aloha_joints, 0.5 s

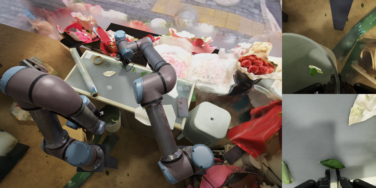R joints 113 -28 44 -105 -90 51, 731 148 14, 0 0 -100, 46 89 0, 12. L joints 71 -69 158 -180 -94 -28, 289 330 -77, 0 -7 -100, -18 98 -7, 5. Camera -81 -23 1033, 46 3 -89, 2 -100 -2
[1.244, -1.205, 2.755, -3.140, -1.635, -0.494, 0.06, 1.970, -0.492, 0.767, -1.837, -1.564, 0.892, 0.14]

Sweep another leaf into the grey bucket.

[1.244, -1.205, 2.755, -3.140, -1.635, -0.494, 0.01, 2.063, -0.658, 1.082, -1.990, -1.565, 0.654, 0.14]
